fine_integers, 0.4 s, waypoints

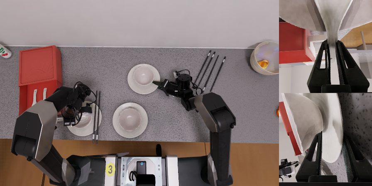R 443 -82 24, 44 76 -48, -23 -42 -88, 27. L 245 360 83, -19 51 -84, -97 -24 8, 14. Camera 151 11 843, 28 0 -96, 1 -100 1
44327,-8199,2350,-20171,5284,-3233,2740,24535,36034,8313,-21553,17235,7097,1354

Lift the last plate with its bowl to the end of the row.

44225,-8223,2199,-20194,5295,-3196,0,24540,35980,8302,-21546,17229,7117,2954
